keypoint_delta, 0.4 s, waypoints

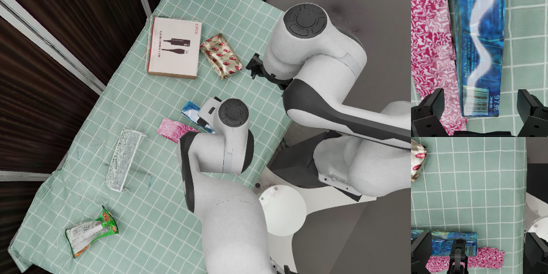R 170 837 260, 1 100 -3, 84 -2 -55, 85. L 62 1038 160, 0 100 2, 59 -1 81, 68. Camera 1126, 0 99 14, 100 0 0

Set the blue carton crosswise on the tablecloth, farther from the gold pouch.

L500507503498501492503498499
